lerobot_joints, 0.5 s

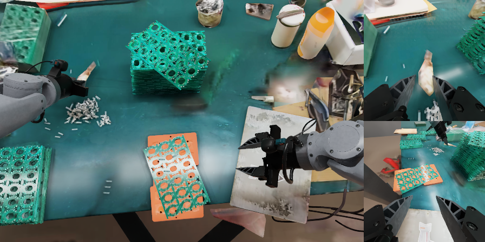R joints 15 -28 -60 -99 56 -15 34, 336 -157 124, 5 73 -68, 100 -7 0, 50. L joints 29 -32 8 -74 -90 13 8, 543 323 40, 64 -11 -76, -18 -98 0, 33. Camera 101 -39 858, 40 5 -92, 12 -99 0
{"right_j1.pos": 14.6, "right_j2.pos": -28.4, "right_j3.pos": -60.0, "right_j4.pos": -99.2, "right_j5.pos": 56.5, "right_j6.pos": -15.2, "right_j7.pos": 33.9, "right_grip.pos": 60, "left_j1.pos": 29.2, "left_j2.pos": -32.4, "left_j3.pos": 8.4, "left_j4.pos": -74.5, "left_j5.pos": -90.4, "left_j6.pos": 13.3, "left_j7.pos": 8.5, "left_grip.pos": 40}

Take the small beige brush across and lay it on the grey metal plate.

{"right_j1.pos": 13.1, "right_j2.pos": -31.3, "right_j3.pos": -58.6, "right_j4.pos": -100.4, "right_j5.pos": 57.9, "right_j6.pos": -13.7, "right_j7.pos": 31.0, "right_grip.pos": 60, "left_j1.pos": 25.8, "left_j2.pos": -19.1, "left_j3.pos": 11.5, "left_j4.pos": -86.5, "left_j5.pos": -79.2, "left_j6.pos": 13.6, "left_j7.pos": -3.5, "left_grip.pos": 18}
